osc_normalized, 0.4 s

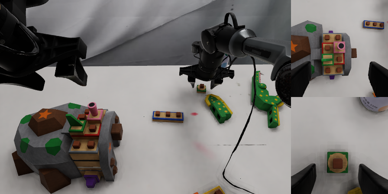R 550 -191 39, 33 -7 -94, -18 -98 1, 55. L 283 140 281, 42 -15 -90, -7 -99 14, 75. Camera 27 -15 471, 73 4 -68, 0 -100 -5

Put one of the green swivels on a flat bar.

[0.026, -0.010, -0.076, 0.000, 0.000, 0.000, -0.12, 0.000, 0.000, 0.000, 0.000, 0.000, 0.000, -0.50]
